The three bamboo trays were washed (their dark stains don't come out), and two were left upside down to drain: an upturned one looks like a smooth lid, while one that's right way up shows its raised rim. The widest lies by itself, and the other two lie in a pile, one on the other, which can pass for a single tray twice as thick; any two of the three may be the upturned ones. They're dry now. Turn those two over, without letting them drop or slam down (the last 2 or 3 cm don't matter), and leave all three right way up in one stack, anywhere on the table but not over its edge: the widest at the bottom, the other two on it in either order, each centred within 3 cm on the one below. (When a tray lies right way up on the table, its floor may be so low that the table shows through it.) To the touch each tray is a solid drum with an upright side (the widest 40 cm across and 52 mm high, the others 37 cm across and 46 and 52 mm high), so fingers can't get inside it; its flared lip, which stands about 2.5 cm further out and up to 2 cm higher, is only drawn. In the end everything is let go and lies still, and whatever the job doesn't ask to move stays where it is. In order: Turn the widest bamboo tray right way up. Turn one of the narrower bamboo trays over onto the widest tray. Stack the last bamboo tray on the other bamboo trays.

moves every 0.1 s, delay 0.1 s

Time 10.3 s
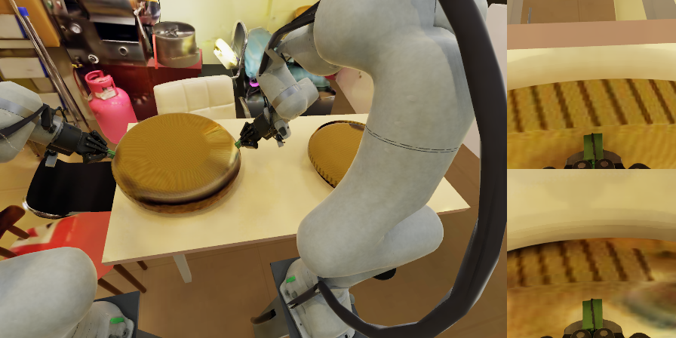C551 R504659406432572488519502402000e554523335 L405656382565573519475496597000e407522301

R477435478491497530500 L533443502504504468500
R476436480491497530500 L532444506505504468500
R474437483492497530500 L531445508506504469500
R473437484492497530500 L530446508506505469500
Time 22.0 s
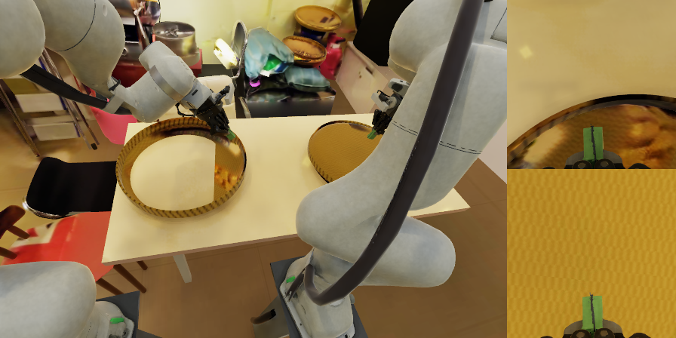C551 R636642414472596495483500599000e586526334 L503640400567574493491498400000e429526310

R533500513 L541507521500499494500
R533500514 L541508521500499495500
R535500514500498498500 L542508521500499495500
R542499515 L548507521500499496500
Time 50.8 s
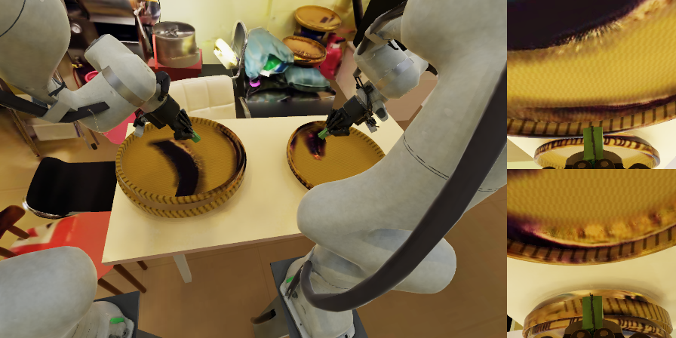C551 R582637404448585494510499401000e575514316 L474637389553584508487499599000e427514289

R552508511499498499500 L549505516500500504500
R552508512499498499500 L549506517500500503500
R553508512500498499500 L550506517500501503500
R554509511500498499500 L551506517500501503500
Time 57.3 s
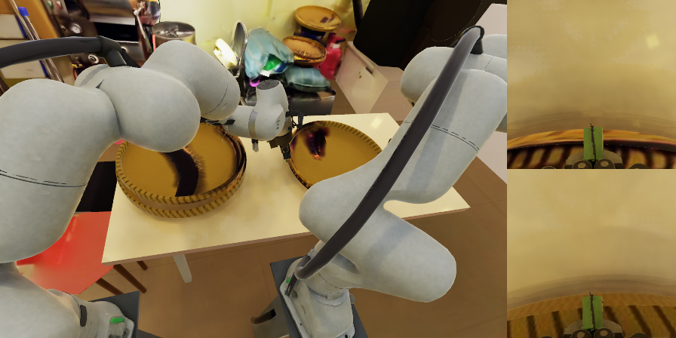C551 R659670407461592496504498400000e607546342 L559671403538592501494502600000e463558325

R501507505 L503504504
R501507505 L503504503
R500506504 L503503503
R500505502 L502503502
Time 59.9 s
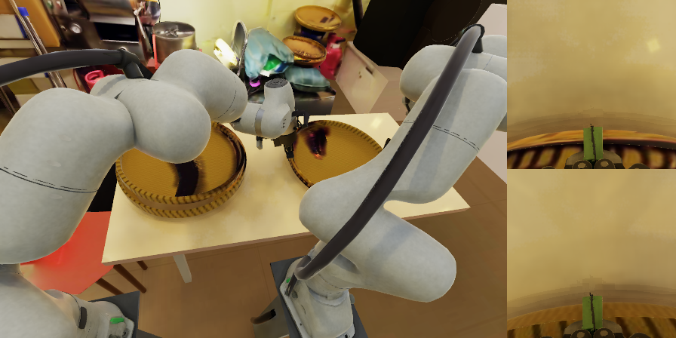C551 R660672411466594501503502400000e606545342 L562671405534594500498500600000e467562325

R462450488496500505500 L528452497500497496500
R461438486496500506500 L526437495500497496500
R455428484495499507500 L520424493501497496500
R454443482494499506500 L519437492501497496500
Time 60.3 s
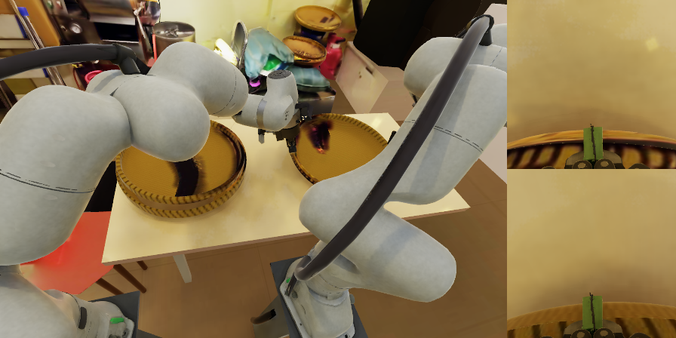C551 R661661412467594503503505400000e604541340 L562663407534594501498500600000e467559324

R449441481493499507500 L514435488500497495500
R432449478492498507500 L498443483499496494500
R435464478491498507500 L500457482499496493500
R422465476491497507500 L488457479499496492500
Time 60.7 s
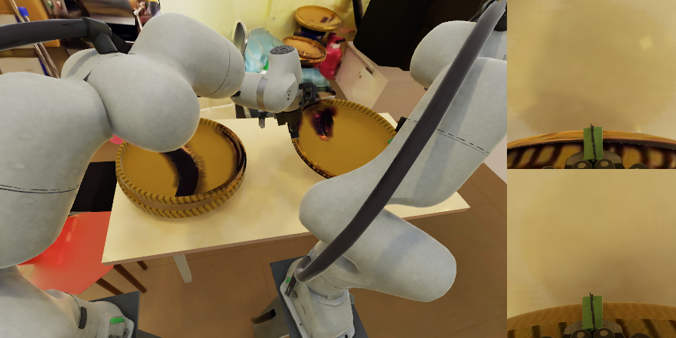C551 R657645413465593505503506400000e600534335 L559647408533594503497498600000e463550320

R433476475492498506500 L498467478498497492500
R428480474492498506500 L494471477499497491500
R425482473492498506500 L491474477499498490500
R434486475493498505500 L499479480500498490500
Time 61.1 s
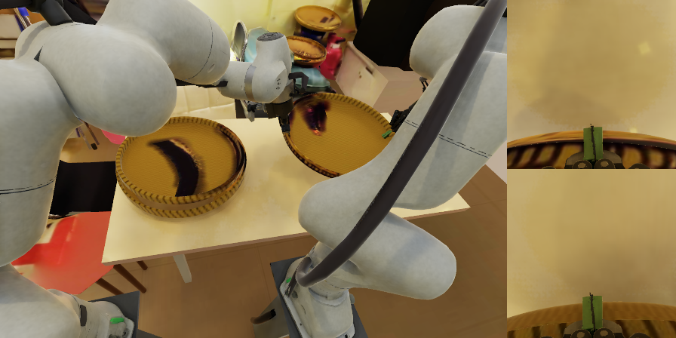C551 R647639413462593503504505400000e595528332 L549641407533595502495499600000e457541317

R429485476493498505500 L495478481500498490500
R426485476493498505500 L491478481501497489500
R420486476494498506500 L485478480501497489500
R430488477494498505500 L495480482502497490500
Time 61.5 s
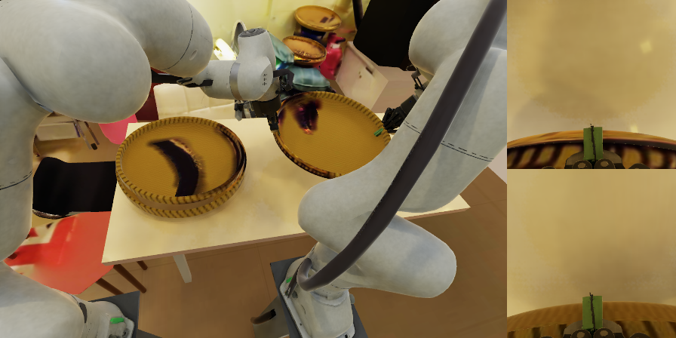C551 R637637412460592501506504400000e591525329 L539639405535594501494501600000e451535314

R428489477494498505500 L493479481502497490500
R426490477495498505500 L491480481502497490500
R421490477495498506500 L486480481502497489500
R430491478495499506500 L495482484502497491500
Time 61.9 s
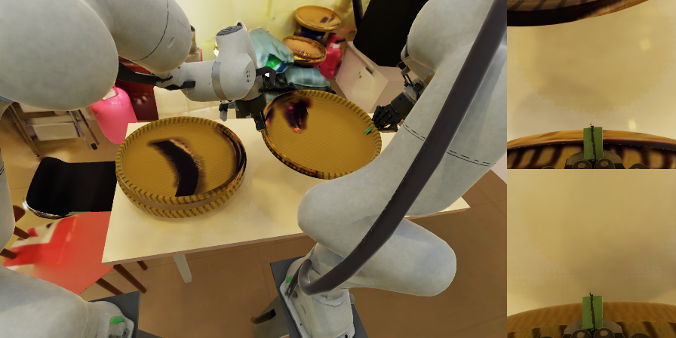C551 R625635411458591499508503400000e587521326 L528637402538592502493501600000e445529310

R428491478495499506500 L492482484502496491500
R426491479496500506500 L491482483502496491500
R420491480496500507500 L485483483502496490500
R429492480496500507500 L494484485502496491500
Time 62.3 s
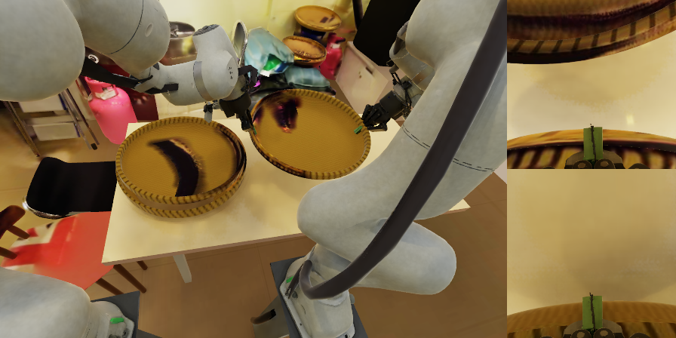C551 R614634410457590497510502401000e583519324 L517636400542591502492501600000e440524306

R427492479496500507500 L492484485503496492500
R426492479496500507500 L490484485503496492500
R420492479496500507500 L485484484503496491500
R430492479496500506500 L494484486503497492500
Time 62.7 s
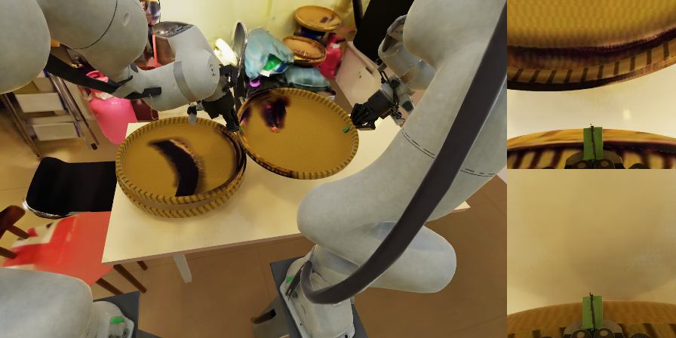C551 R603634410454589496512502401000e580517322 L506636398545589503490501599000e436521301

R428492478496499506500 L492484486502496493500
R426492477496499507500 L491485485502496492500
R421493477496499507500 L486485484502496492500
R431493477496500506500 L495486486502497492500
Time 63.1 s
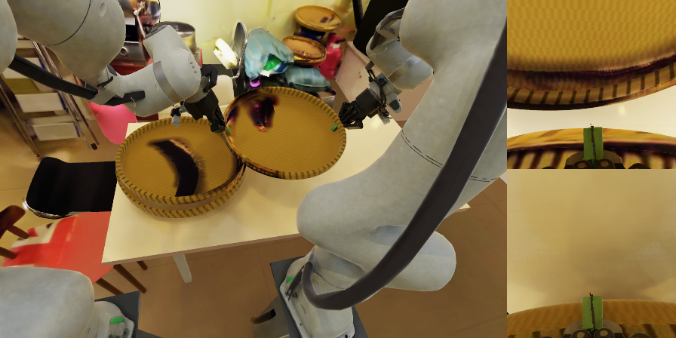C551 R591634410451587495514502401000e577516320 L495635397547588506488500599000e433518297

R429493476496500506500 L493485485501497493500
R428493475496500506500 L492484484501498492500
R422493475495499507500 L486484484501498491500
R432493475495499506500 L496484486501498492500
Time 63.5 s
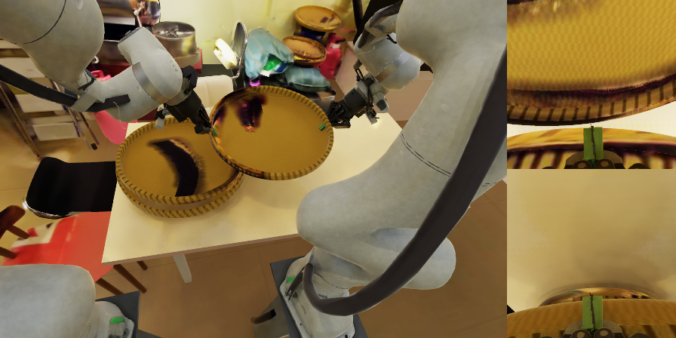C551 R580634410448585495515503401000e574515318 L484636395549587508486499599000e430516293

R431494475495499506500 L494484486501498492500
R429494475495499505500 L493484486501498492500
R424494474495499506500 L488485485500498491500
R434493474495499505500 L497485487500498492500
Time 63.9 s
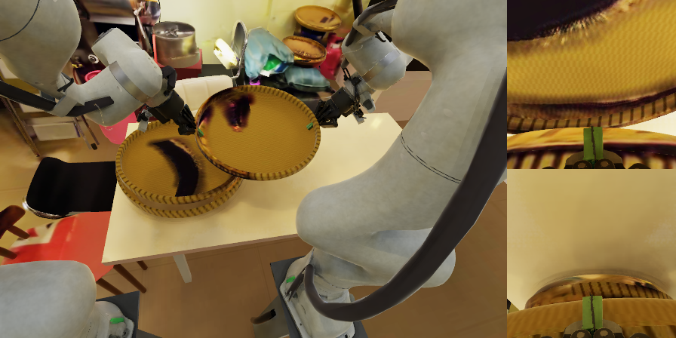C551 R568634410446584493516502401000e572514318 L473636393552585509484499599000e428515290

R433493473495499505500 L496484487501498492500
R432493473496499505500 L495484487501498492500
R426493472496499505500 L489484486501498491500
R421493471495499505500 L484484486501497491500
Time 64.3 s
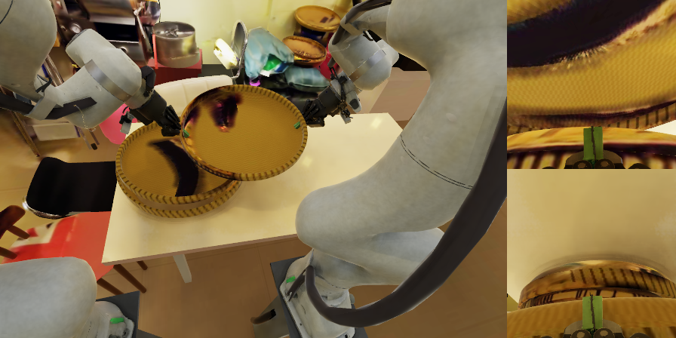C551 R556634410443582492518503402000e570514317 L461636391553584510483499599000e426514287

R435493472495499504500 L497484489501498491500
R436493471495499504500 L497484490501498491500
R435493471495499504500 L497485490501498491500
R429493471495499504500 L491485490502498491500
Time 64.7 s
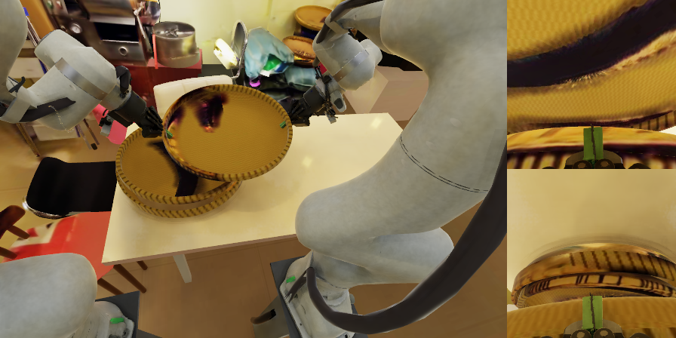C551 R544634409441580491519503402000e567513317 L449636388555583511481500598000e424513285

R424494470495499504500 L486485489502498491500
R423494469495499503500 L484485489502498491500
R424494468495498503500 L484485490501499492500
R425494467495498503500 L485486490501499492500
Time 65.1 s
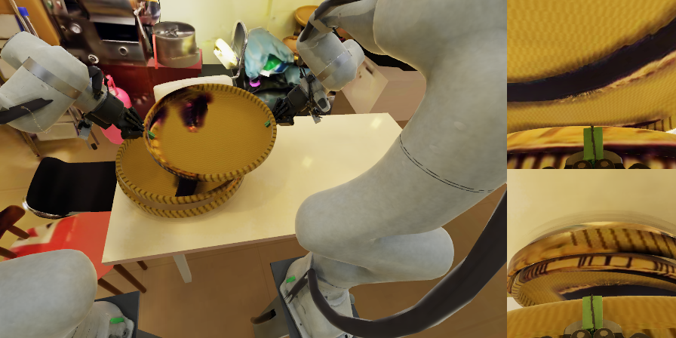C551 R529634409439579490520503402000e565513317 L435636386557581513479499598000e421513285

R425494467495499503500 L485486491501500493500
R426495467495499502500 L485487492501501494500
R426499467495499502500 L485491494500502494500
R427502467495499502500 L485494496500502494500
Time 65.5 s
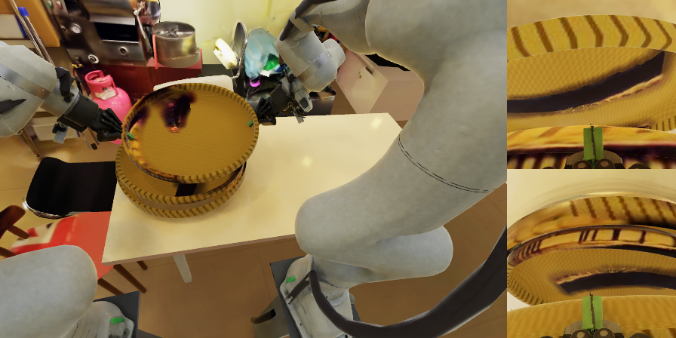C551 R514634408438578490520503402000e562513317 L420636383558580516476498597000e418513284

R441502469495499502500 L499495500500503494500
R456513472495499501500 L514507503499503494500
R468523475495499502500 L526518506499503494500
R475527478495499502500 L530522506499503494500
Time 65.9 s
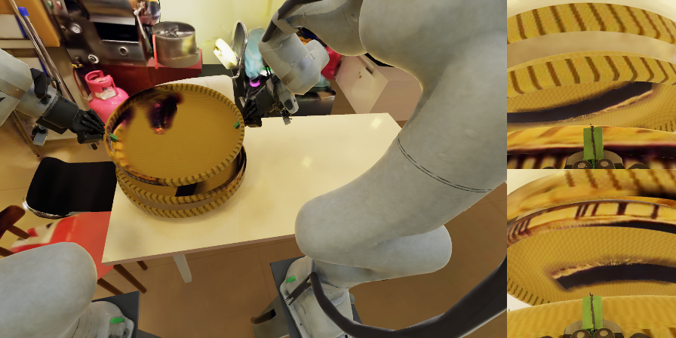C551 R504636406438578490520503402000e559514317 L411637381558580516476498597000e415514285

R477527479495498503500 L527522507500502495500
R481522481495498502500 L522517508500501495500
R485516484496498502500 L517511509501500495500
R489510487497498502500 L512505509502500495500
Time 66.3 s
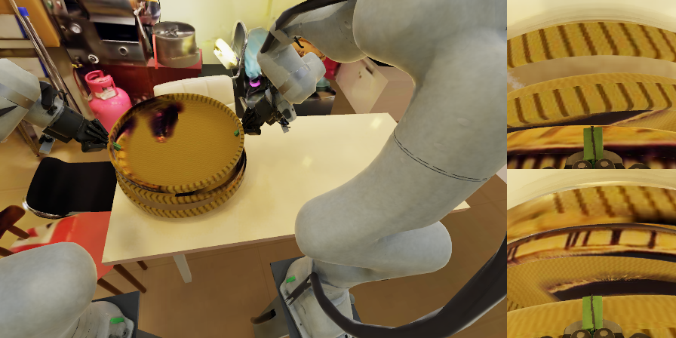C551 R505644404438578489519501402000e560515321 L411645379560579513479501598000e413516289

R493505489498498502500 L508501509502499496500
R495502490498498502500 L506499508502499496500
R498500492498498502500 L503497506502498496500
R501499493 L501497505502498496500
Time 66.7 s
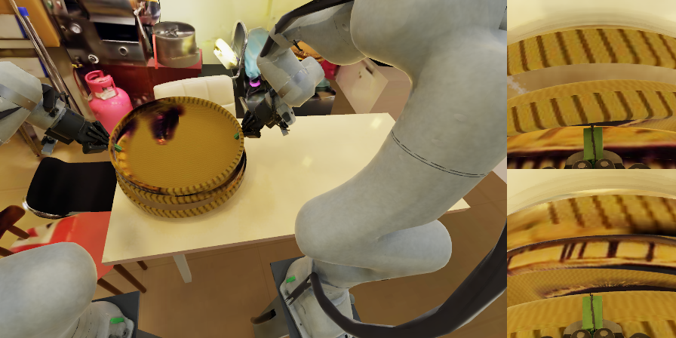C551 R505646404438578488520501402000e560516323 L411646380560579512480501598000e412516291

R504498493498499502500 L498497504502498496500
R507498494 L495496503502498496500
R508498495 L494497503502498497500
R506498495 L495498503502498497500
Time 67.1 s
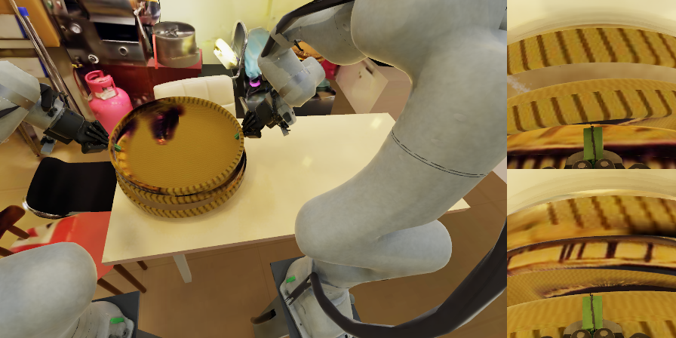C551 R505646403438577488520501402000e560516323 L410646380561578512480501598000e412517291

R504498494 L498499504501498497500
R502498494 L499499504501498497500
R502498493 L500499504501498497500
R502498495 L499499503501498498500
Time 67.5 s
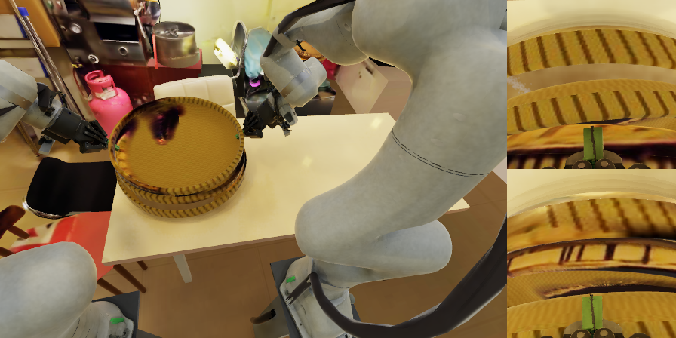C551 R506646403437576487520500402000e560516323 L409645380561578512480501598000e411517291

R502499496 L500499503501498498500
R501499497 L500499503
R500499498 L501499502
R500499498
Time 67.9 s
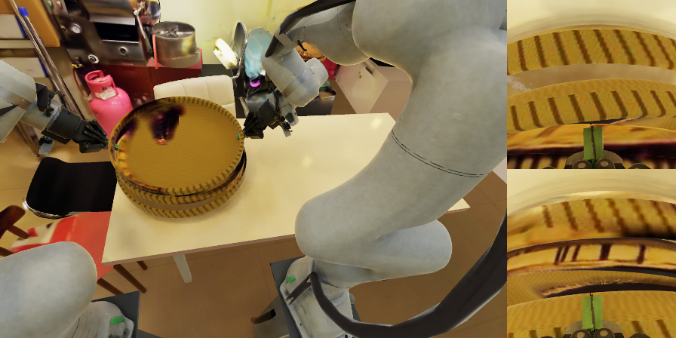C551 R507646403436576486521499402000e561516323 L409645380562577513478500598000e411517292

R500499498
R500499498
R500499498
R500499498
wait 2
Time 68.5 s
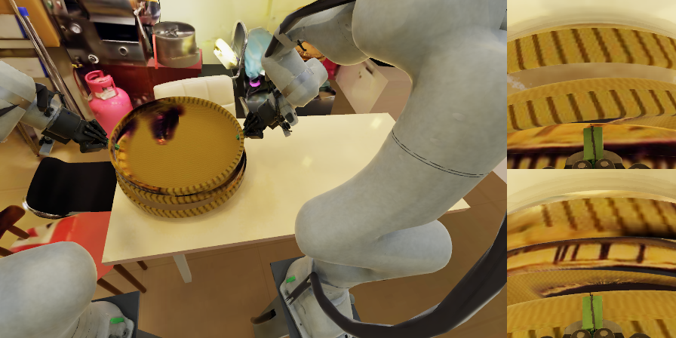C551 R506646402436576486521499402000e561516323 L409645381562577514478500598000e411517292

R501499499
R502499499
R502500499
R501501498
R501501498
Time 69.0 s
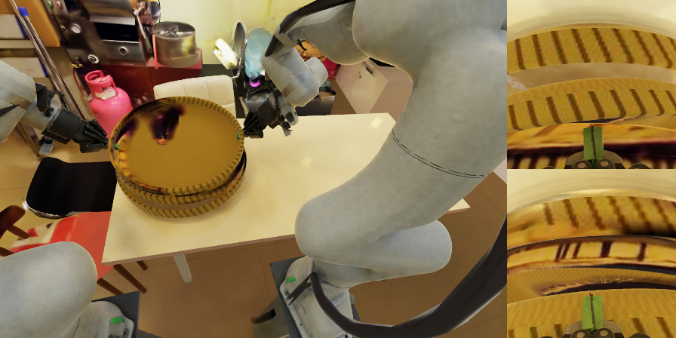C551 R506645403436576486521500402000e560516323 L409645381562577514478500598000e411517292

R501501498
hold
hold
hold
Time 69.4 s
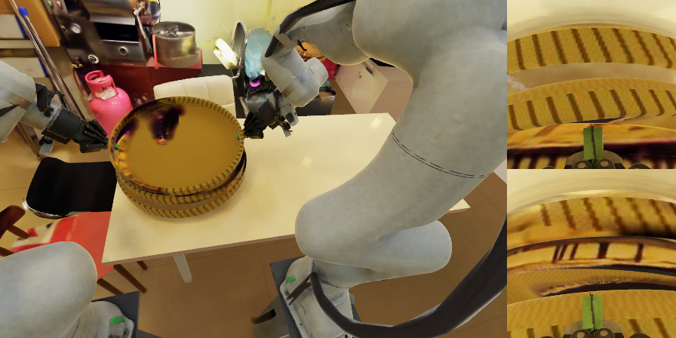C551 R507645402437576486521500402000e561516322 L409645381562577514478500598000e411517292

hold
R507495502 L493495498
R514490503 L486490497
R522475505500500499540 L478474495500500500540
R527461505500499499540 L472460492500500500540
R529445506499499499540 L470444489500501501540
R528434507499500499540 L471433487499501503540
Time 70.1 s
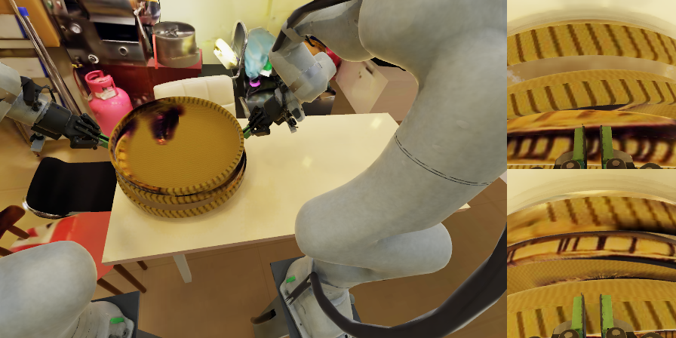C551 R512639403436576487521500402021e561514318 L404639381564575516477499597020e410516290

R524434508499500499540 L476434487497501503540
R520439507499500499540 L481438488496500504540
R513461506499500499534 L488460489496500503536
R509481505499499498521 L492481490496500503524
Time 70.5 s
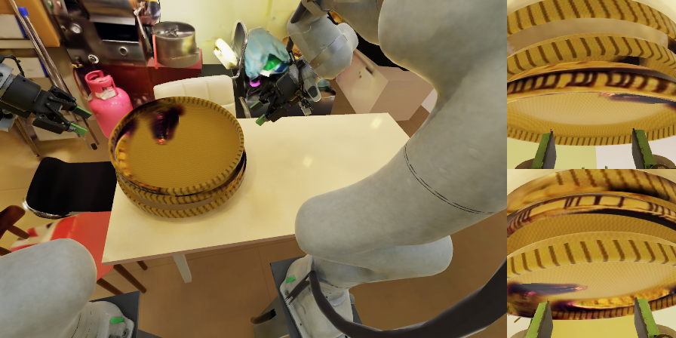C551 R518619404436576487520501402073e561511308 L398619380565574517478497598070e413513282

R506496505498499498508 L495497491495500503512
R504503505498499498500 L496503492495500503500
R504504505 L496504492495500503500
R504504506 L496504492495500503500
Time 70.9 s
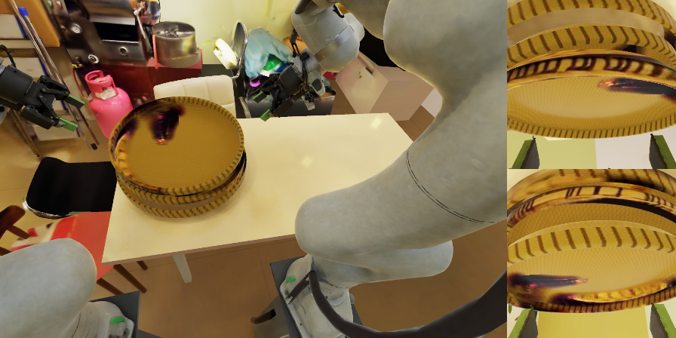C551 R519616404436576488521502402087e561510304 L397616379564575517479496598087e414512280

R503503506 L497503494496500502500
R501502507 L498501496497499502500
R499502506
R498502505
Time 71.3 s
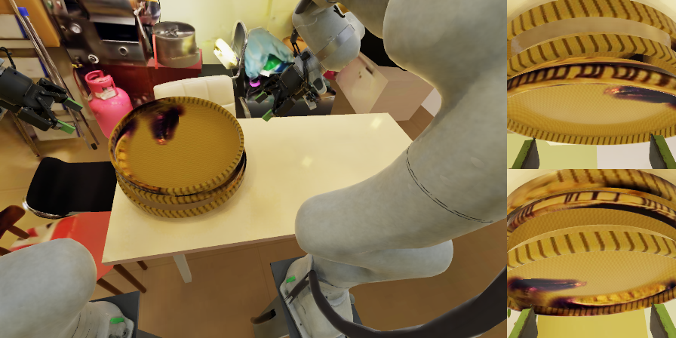C551 R520616404437577487521500402087e561510305 L396617378563577514478500598087e414512280

R498502503 L500498501
L501498501
L501498501
hold
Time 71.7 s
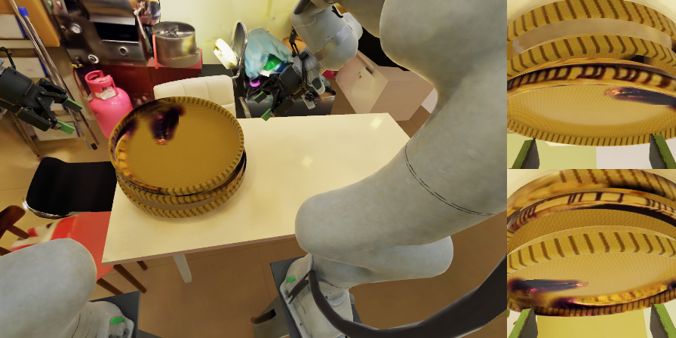C551 R520617405437576486521499402087e562511307 L396617378563577514478501598087e414512279

R501499498
R501499498
R501499498
R501499498
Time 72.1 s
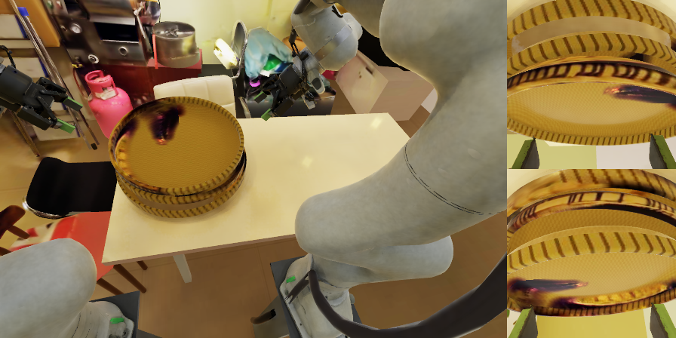C551 R520617405437576486521499402087e562511308 L396616378562577514478500598087e414512279

R500499498
R500499498
R500499498
R500499498
R500499498
R500499498
R500499498
R500499498
R500499498
R500499498
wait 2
R501501498
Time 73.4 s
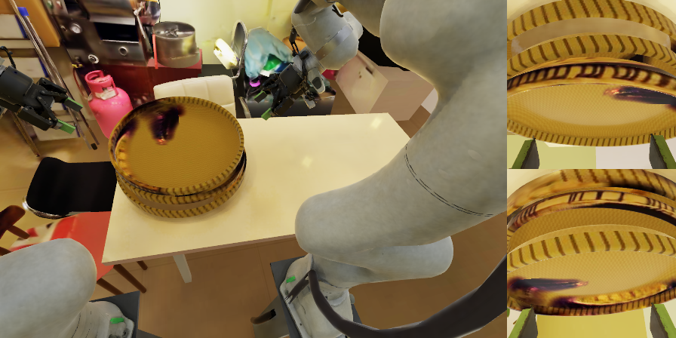C551 R520616405437577486521500402087e562511307 L396616378562577514478500598087e414512279

hold
hold
hold
hold
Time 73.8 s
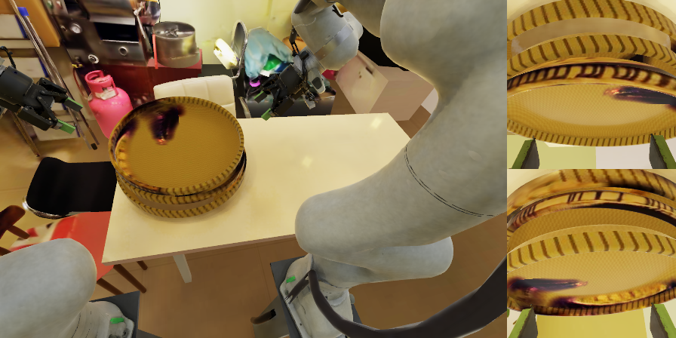C551 R520616405437577486521500402087e562511307 L396616378562577514478500598087e414512279

done
